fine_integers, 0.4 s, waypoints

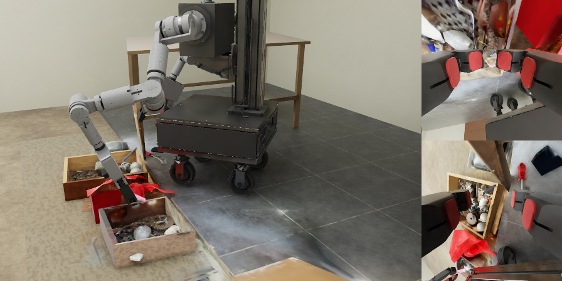R 466 -52 260, 42 26 -87, -53 -70 -47, 106. L 197 638 159, -15 -40 -91, 69 -70 19, 3. Base. Camera -611 1913 949, 31 -89 -34, -94 -33 0
46588,-5189,26013,-25396,9204,-4473,10600,19659,63837,15890,26003,10034,-4194,259,0,0,0

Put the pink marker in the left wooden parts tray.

46589,-5187,26015,-25412,9211,-4472,10600,19315,63114,11805,25997,10012,-4148,0,0,0,-2
